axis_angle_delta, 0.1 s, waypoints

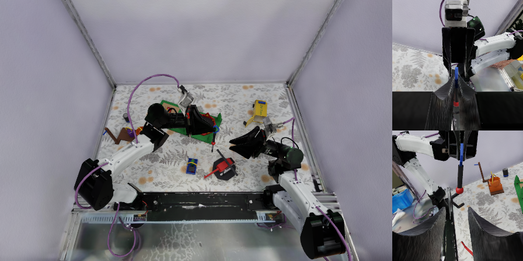R 157 -117 307, 21 94 26, 92 -11 -36, 34. L 196 -35 362, -8 -99 14, -91 13 40, 4. Camera -170 14 965, 51 2 -86, 0 -100 -2

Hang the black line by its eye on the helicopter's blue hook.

right position: 0.5 1.2 0.0; rotation: 0.25 0.93 0.26 0.1; gripper: 3.5
left position: 0.2 0.0 0.8; rotation: -0.66 -0.68 0.32 1.5; gripper: 0.0
